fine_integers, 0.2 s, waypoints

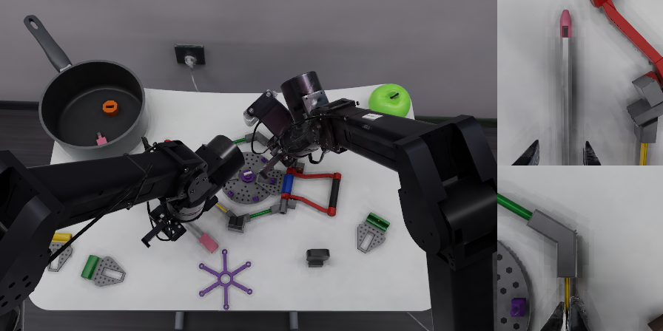R 437 -84 17, 27 30 -92, 74 -67 0, 3. L 295 88 40, 14 15 -98, 72 -69 -1, 27. Camera 19 -13 841, 42 -2 -91, 0 -100 2
43674,-8380,1745,-26672,-11881,-5601,278,29546,8846,3990,-27959,-11927,-2917,2691

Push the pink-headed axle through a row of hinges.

42611,-8967,568,-26873,-11922,-4869,0,29816,8937,2980,-28022,-11922,-2948,2800
